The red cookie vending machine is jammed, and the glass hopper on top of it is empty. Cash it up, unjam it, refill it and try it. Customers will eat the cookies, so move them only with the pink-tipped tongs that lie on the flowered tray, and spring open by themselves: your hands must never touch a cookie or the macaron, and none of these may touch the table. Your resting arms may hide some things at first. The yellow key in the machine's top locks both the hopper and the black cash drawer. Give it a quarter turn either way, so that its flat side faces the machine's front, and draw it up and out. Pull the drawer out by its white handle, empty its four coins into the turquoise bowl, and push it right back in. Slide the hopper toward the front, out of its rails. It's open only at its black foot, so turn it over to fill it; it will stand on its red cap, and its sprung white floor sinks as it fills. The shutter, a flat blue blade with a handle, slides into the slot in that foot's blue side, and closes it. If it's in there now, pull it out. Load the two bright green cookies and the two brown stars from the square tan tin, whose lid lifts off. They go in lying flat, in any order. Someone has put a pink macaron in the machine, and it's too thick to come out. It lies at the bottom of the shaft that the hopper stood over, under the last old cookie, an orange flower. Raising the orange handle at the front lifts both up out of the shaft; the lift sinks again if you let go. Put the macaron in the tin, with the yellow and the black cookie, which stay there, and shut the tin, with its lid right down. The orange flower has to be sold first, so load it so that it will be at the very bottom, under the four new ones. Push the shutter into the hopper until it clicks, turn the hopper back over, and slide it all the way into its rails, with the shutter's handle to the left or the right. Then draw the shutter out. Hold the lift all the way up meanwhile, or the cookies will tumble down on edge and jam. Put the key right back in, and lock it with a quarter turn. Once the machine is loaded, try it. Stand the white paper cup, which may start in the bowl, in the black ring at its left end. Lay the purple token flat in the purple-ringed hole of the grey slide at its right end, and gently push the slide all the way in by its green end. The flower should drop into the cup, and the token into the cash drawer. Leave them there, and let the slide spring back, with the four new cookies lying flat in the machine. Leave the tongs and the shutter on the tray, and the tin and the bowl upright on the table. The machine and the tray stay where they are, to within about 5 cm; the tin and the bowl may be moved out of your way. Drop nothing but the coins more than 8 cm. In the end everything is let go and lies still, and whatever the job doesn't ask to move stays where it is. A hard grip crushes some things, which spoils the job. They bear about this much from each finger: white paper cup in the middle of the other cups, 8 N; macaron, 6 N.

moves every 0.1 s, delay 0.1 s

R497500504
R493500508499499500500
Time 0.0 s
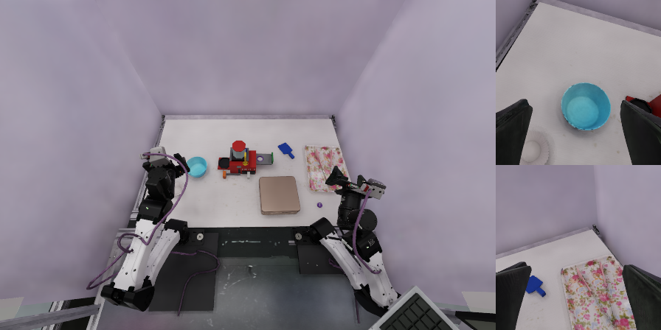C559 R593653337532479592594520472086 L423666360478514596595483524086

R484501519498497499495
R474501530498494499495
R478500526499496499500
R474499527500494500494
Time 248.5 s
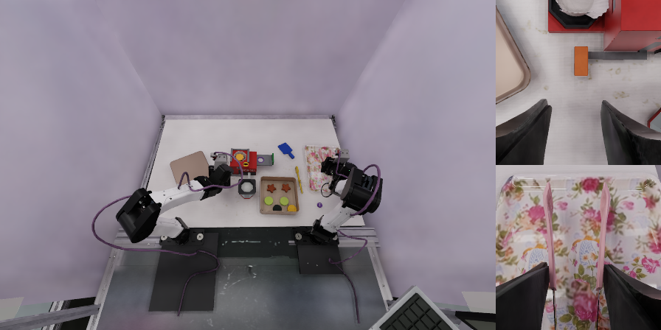C559 R612724390504531595600505495048 L469715365500564577600500500050

R505482507508500497500
R502490504504500498500
R501496501
hold
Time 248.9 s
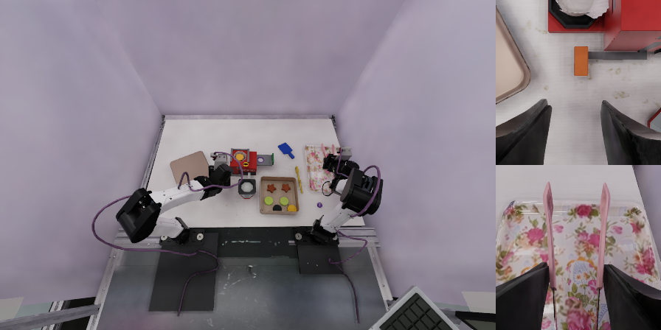C559 R613719393505524597600501495048 L469715365500564577600500500050

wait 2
R500502499
R500502499
R500502499
R500502499
R500502499
R500502499
R499502499
R493498494497498500500
R487493489495496498500
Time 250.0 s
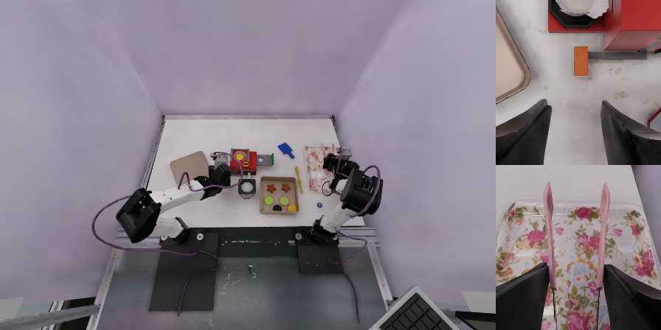C559 R613719393504524597600501495048 L469715365500564577600500500050

R482490485493494497500
R478492481492492497500
R472502478488490497500
R468510475484489498500
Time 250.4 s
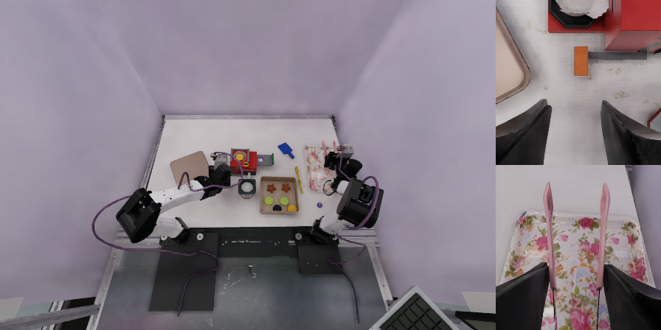C559 R610709390501523597600497499048 L469715365500564577600500500050

R466512473483489497500
R466511472483489497500
R466510472483488496500
R467510472482488496500
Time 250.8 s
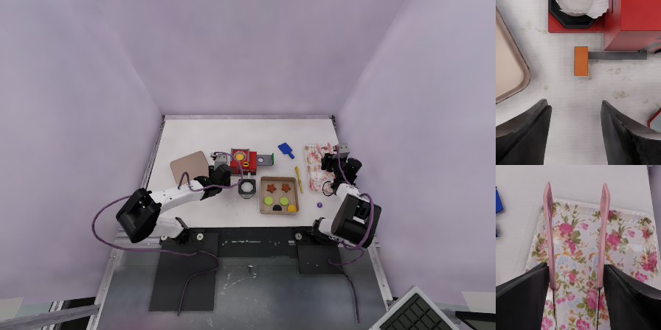C559 R601706383494532595599494509048 L469715365500564577600500500050

R467508472482487496500
R467507472482487495500
R466508470482487495500
R465509468481487494500
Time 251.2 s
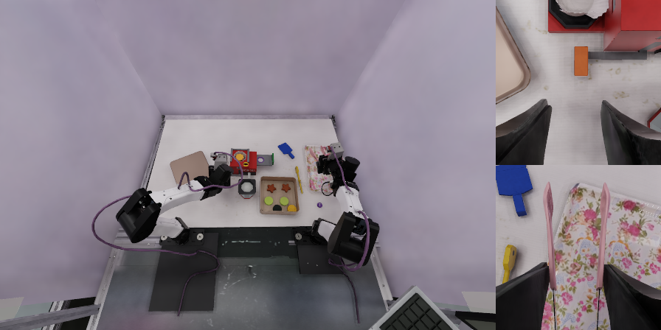C559 R592703377484542590597490521048 L469715365500564577600500500050

R464510465480487493500
R465509463479487492500
R465509461479487491500
R466509459478487491500
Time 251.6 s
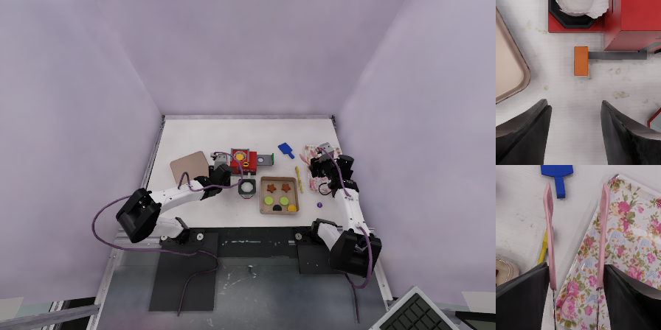C559 R580700369474553581592489537048 L469715365500564577600500500050

R477512466481491492500
R478511466481491491500
R477510466481491490500
R477507469483491491500
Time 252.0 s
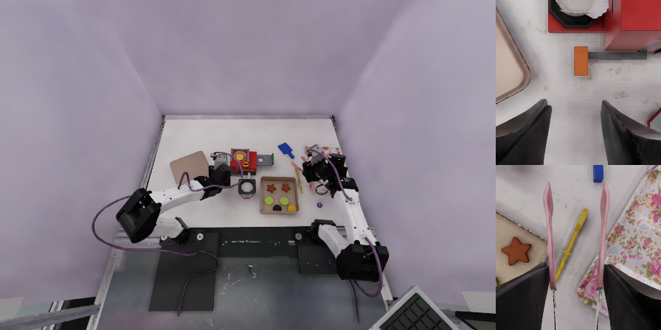C559 R571699361469564570587489549048 L469715365500564577600500500050

R475503468484490491500
R476503467483491490500
R477503469484492490500
R475504468483491490500
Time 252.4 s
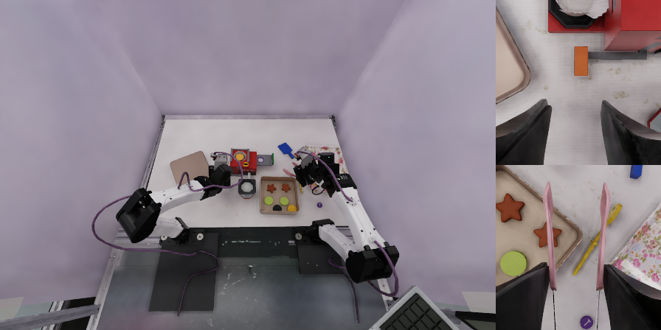C559 R560695354463571559577488562048 L469715365500564577600500500050

R476508468482492489500
R479509470483493490500
R476509470483492489500
R477510470484492489500
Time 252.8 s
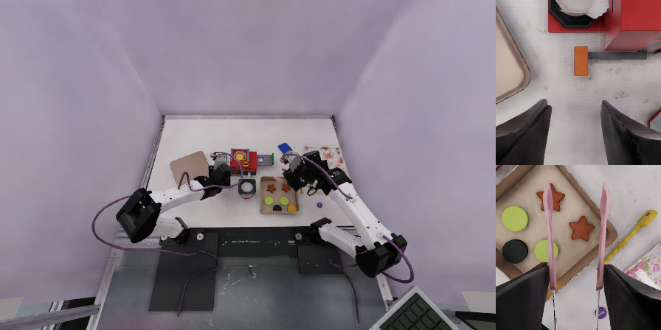C559 R550694347460579546568492573048 L469715365500564577600500500050

R478510472485492489500
R481512474486492490500
R487513478488495490500
R489512482490495490500
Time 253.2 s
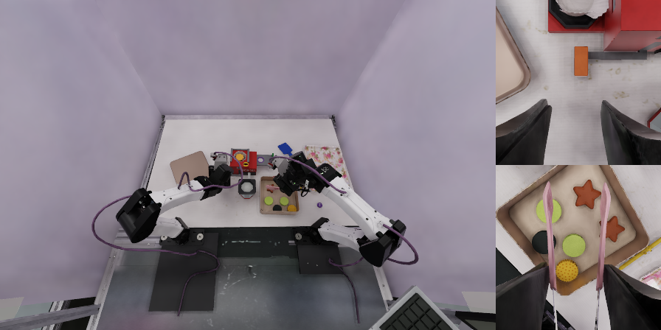C559 R540695340459585533559497581048 L469715365500564577600500500050

R492511484491496491500
R494510487493497492500
R498509489494498492500
R498509490494498492500
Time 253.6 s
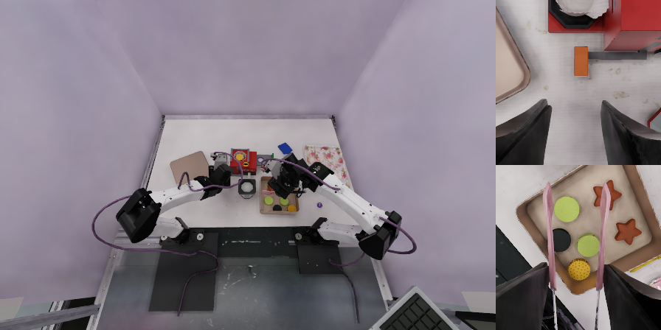C559 R536696336460588527555499584048 L469715365500564577600500500050

R498509492495498492500
R498509492495497492500
R498510492495497492500
R500509493496498493500
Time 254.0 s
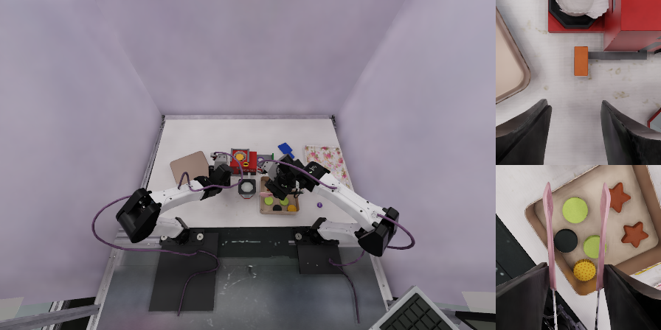C559 R534696335460589524552500585048 L469715365500564577600500500050

R503508495496499493500
R505508495496499493500
R505508496497500493500
R506508496497500493500
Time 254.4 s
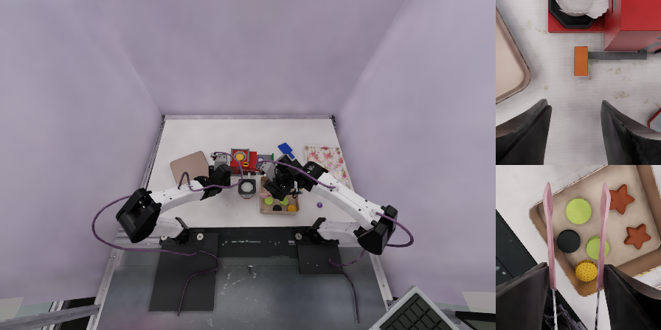C559 R533696335460589523551500586048 L469715365500564577600500500050

R506508496497500493500
R506507497497500494500
R504505498498500496500
R503502499
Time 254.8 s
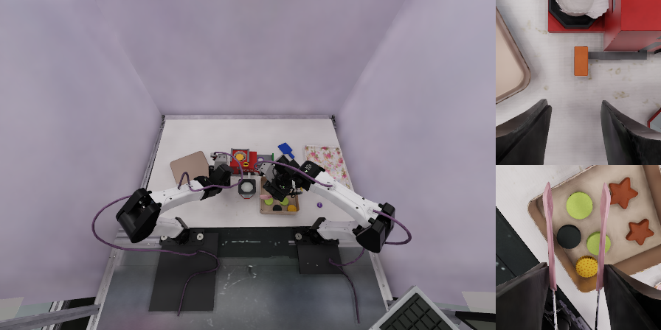C559 R534698334465591520551500586048 L469715365500564577600500500050

hold
hold
hold
hold
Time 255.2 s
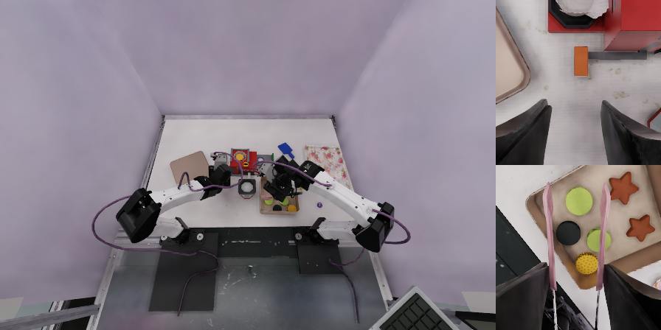C559 R535698334466592520551500586048 L469715365500564577600500500050

hold
R503501499501499501500
R506503498502499502500
R511509497502499502500
R516515496502499502500
R514524498
R508529502
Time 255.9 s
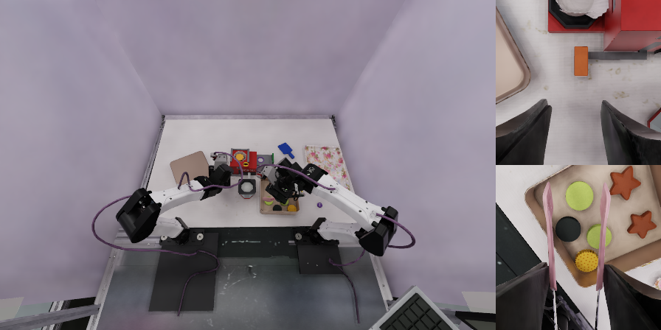C559 R538700332466592521551499586048 L469715365500564577600500500050

R501531504
R498531505
R497521505502500503500
R497519505501500503500
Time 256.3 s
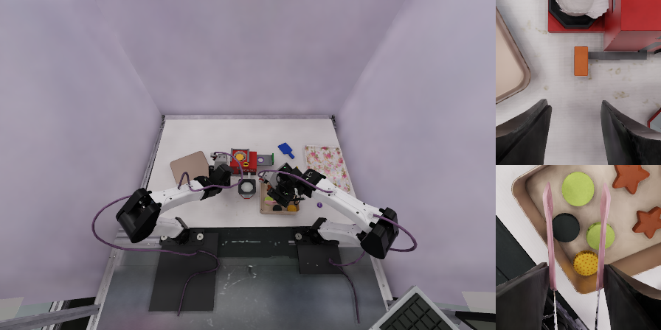C559 R540709331467592521550499586048 L469715365500564577600500500050

R497517505501500503500
R498517503
R500518502
R500517502
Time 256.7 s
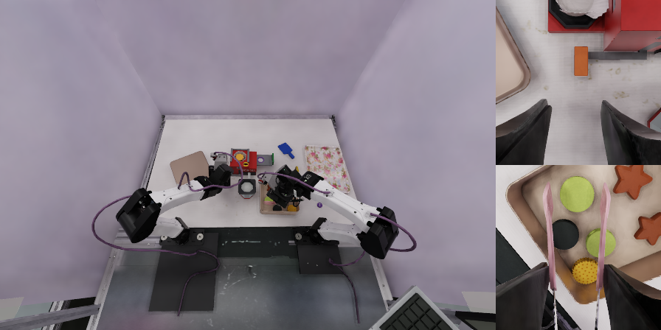C559 R539711332466592522550498586048 L469715365500564577600500500050

R500517501
R500516501
R501516501
R501516500
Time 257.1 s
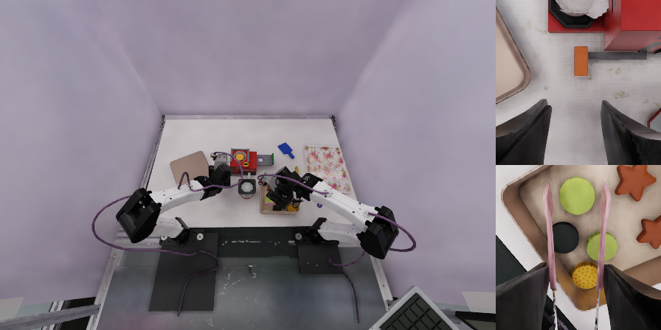C559 R539714332466591522550498586048 L469715365500564577600500500050

R502514500
R502511500499500501500
R501509500
R501508500
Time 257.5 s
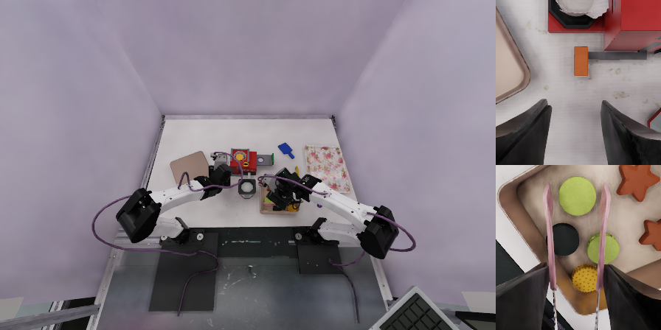C559 R539716332466591522550498586048 L469715365500564577600500500050

R502508500
R502508499498500500494
R502507499498500500494
R500504499499500501495
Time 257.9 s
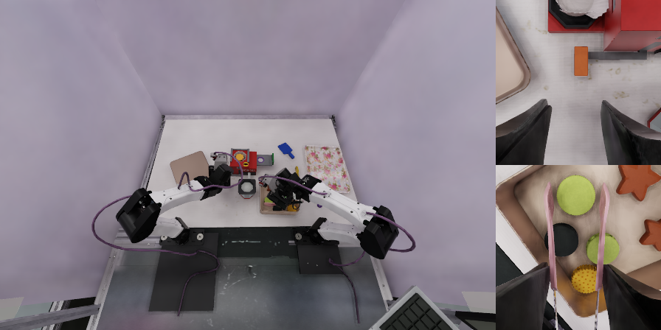C559 R540717332466591521551499586043 L469715365500564577600500500050

R499503499
hold
hold
R499499500500500500494
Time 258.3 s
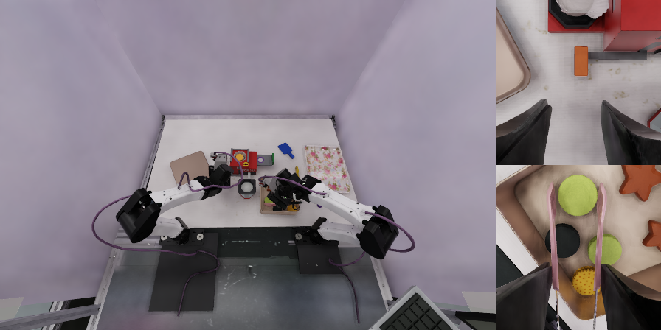C559 R540718332465591521551500586043 L469715365500564577600500500050

R500499500500500500494
R500499500500500500495
hold
hold
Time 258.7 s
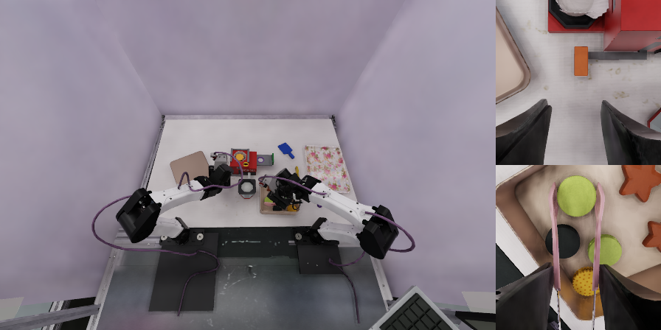C559 R539718332465591521551500586039 L469715365500564577600500500050

hold
R500499500500500500493
R500499500500500500493
R500499500500500500493
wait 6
R502494499499500499490
R504489497499500498490
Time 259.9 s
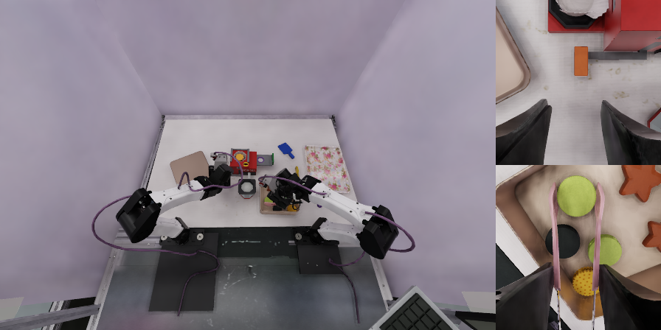C559 R539718332465591521551500586039 L469715365500564577600500500050

R504477496498500498504
R504468497
R503462498
R503461498499501499500
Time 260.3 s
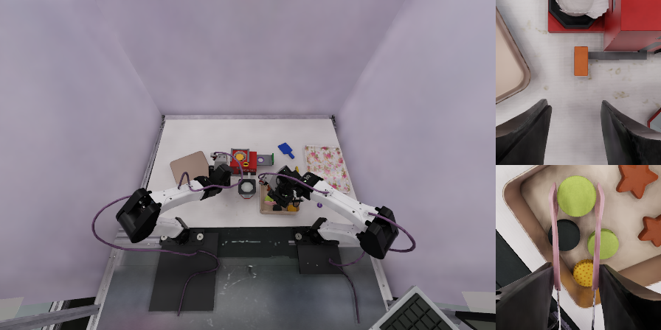C559 R539710332465591521551500586039 L469715365500564577600500500050

R493463502
R482465506499502499500
R471473510
R466481511498502497500
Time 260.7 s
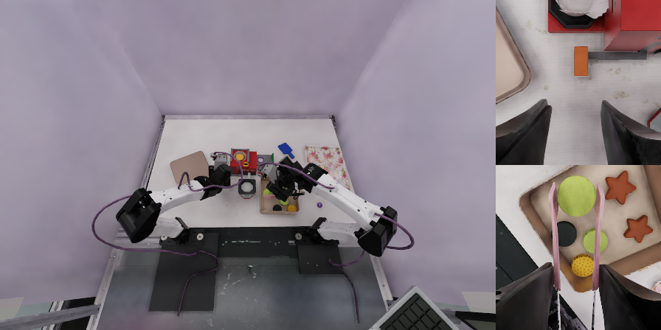C559 R534698335463591521551500586039 L469715365500564577600500500050

R466486510499502497500
R469486511500502497500
R474487510501502498500
R478488509501502498500
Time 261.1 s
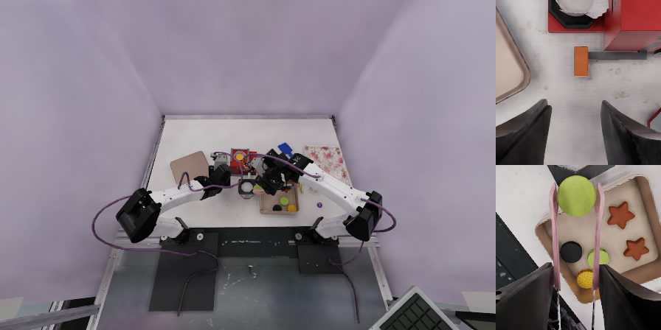C559 R522693339464591519550501587039 L469715365500564577600500500050

R485492506501503498500
R489494504500502497490
R491495503500502497504
R491495503
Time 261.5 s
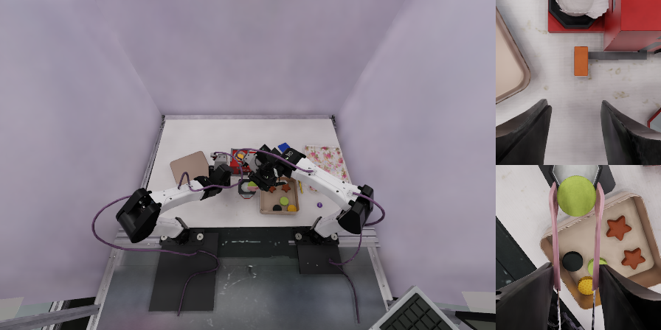C559 R518691341464591519550502587039 L469715365500564577600500500050

R491496503
R493497502
R495497501
R495497501
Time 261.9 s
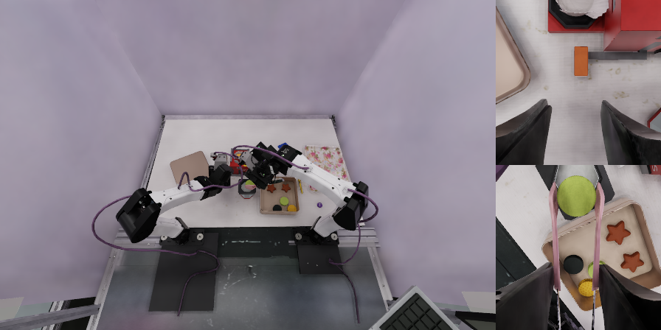C559 R515690343464591519550502587039 L469715365500564577600500500050

R494497501502501499500
R494497501
R496498501
R497498501
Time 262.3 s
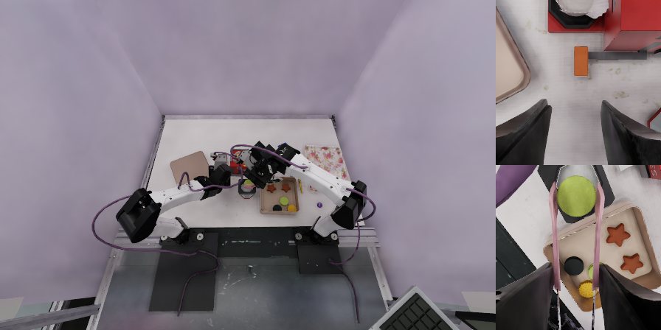C559 R514690343464591519550502587039 L469715365500564577600500500050

R498498501
R498499501
R498499500
R499500500501502499490
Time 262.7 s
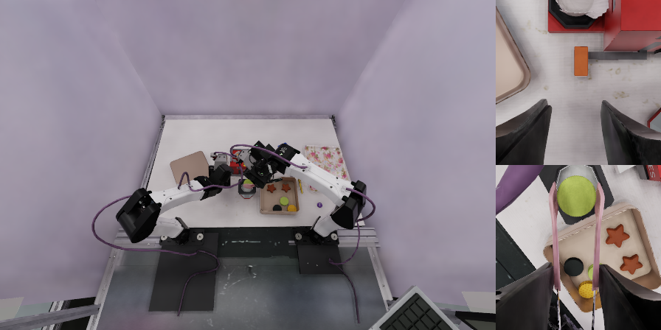C559 R513689343464591520550501587039 L469715365500564577600500500050

R500500500501501499504
hold
hold
hold
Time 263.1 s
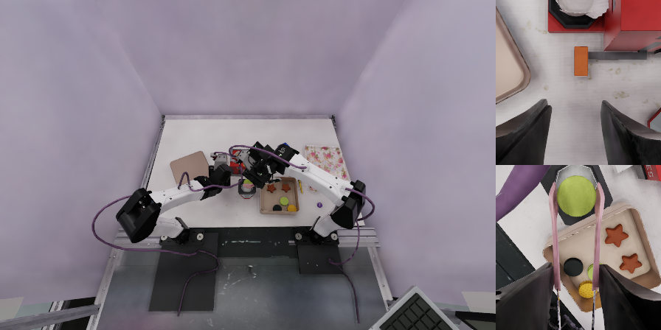C559 R513689343465591521551500586039 L469715365500564577600500500050

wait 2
R497503500
R495506501
R494510501
R493512502
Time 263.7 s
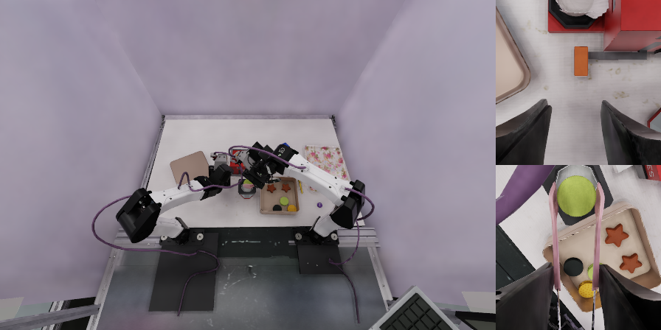C559 R513690343466592520551500586039 L469715365500564577600500500050

R495514503
R496516502
R499517501
R499515501
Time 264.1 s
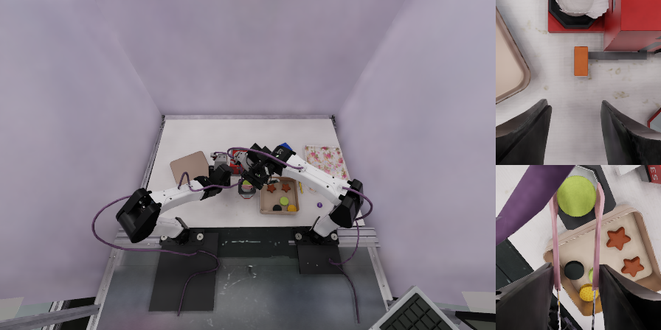C559 R512693343466592520551500586039 L469715365500564577600500500050

R499511502
R499508501
R499506501
R499505501
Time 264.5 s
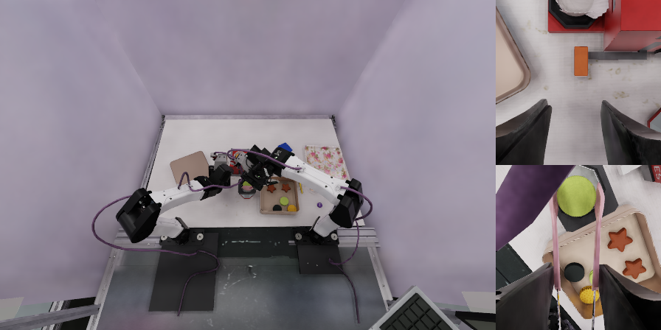C559 R512694343466592520551500586039 L469715365500564577600500500050

R500504501501501501514
R500504501501501501510
R500503500500500501508
hold
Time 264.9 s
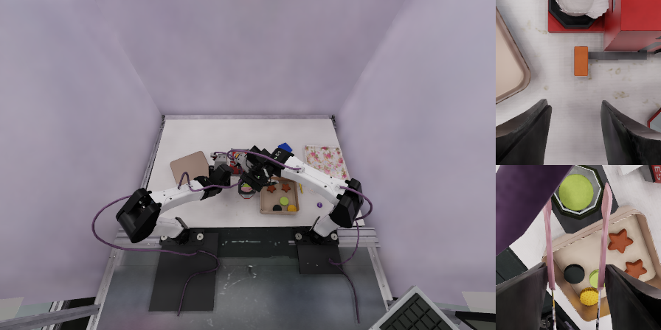C559 R512696343467592520551500586050 L469715365500564577600500500050

hold
R500498500
R500498499
R501498499
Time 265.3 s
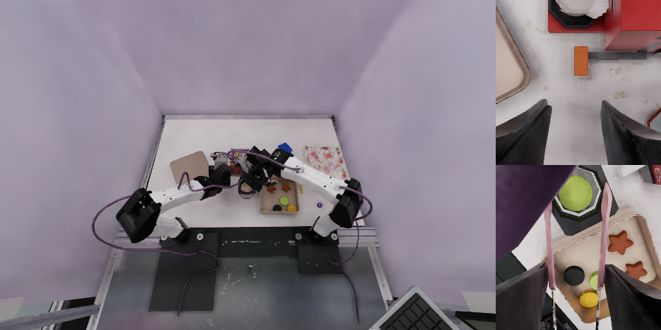C559 R512696343466592521551500586049 L469715365500564577600500500050

R501498499
R501498499
R503494499500500499500
R504491498
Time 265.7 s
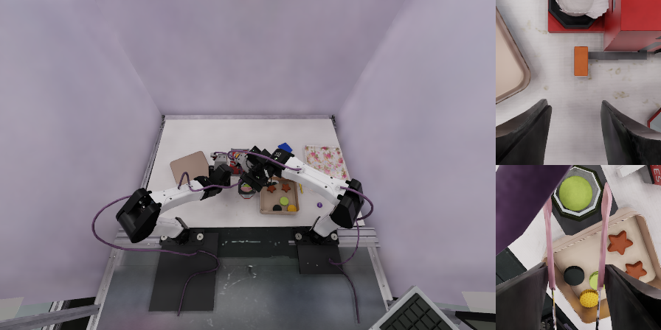C559 R512695343465591521551500586049 L469715365500564577600500500049

R503484498
R502477499
R500475501
R499480501
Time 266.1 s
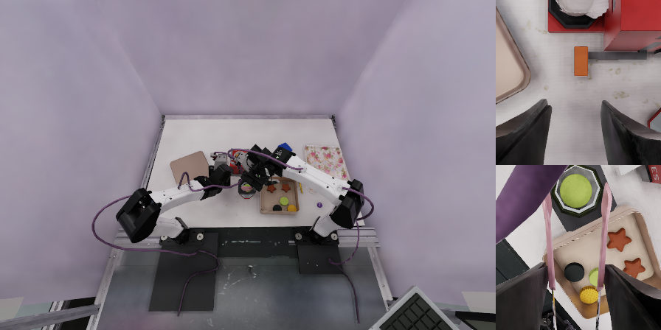C559 R511690344464591522551499586049 L469715365500564577600500500049

R502491499
R502497499498500497500
R502501499498500497500
hold
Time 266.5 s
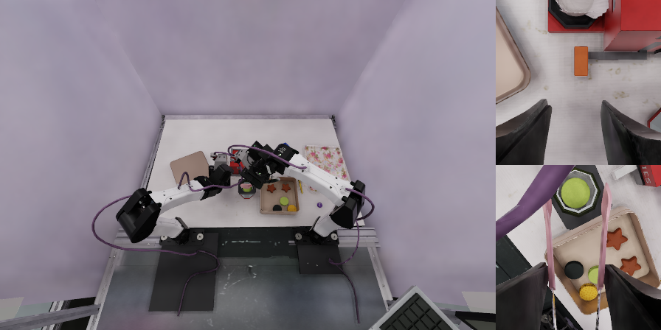C559 R512688343464591522551499586049 L469715365500564577600500500049

hold
hold
hold
R499502501
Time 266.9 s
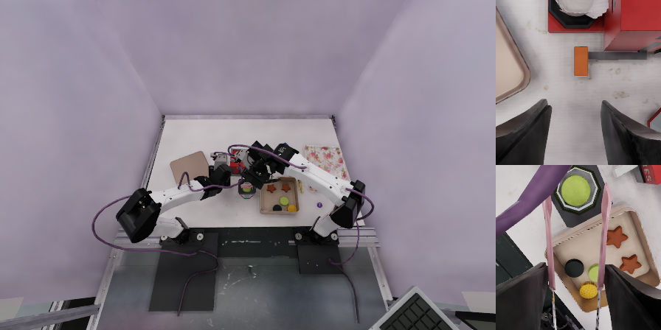C559 R512687343465591522551499586049 L469715365500564577600500500049

R500503501
hold
hold
hold
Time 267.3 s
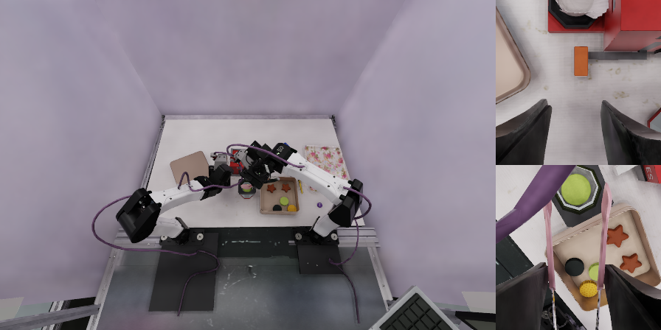C559 R512688343466592521551500586049 L469715365500564577600500500049

hold
R505497499501500502500
R510494498502499503500
R525497495503498503500
R538501492503498503500
R535502493503498504500
R533503495503498504500
R531508495502497503500
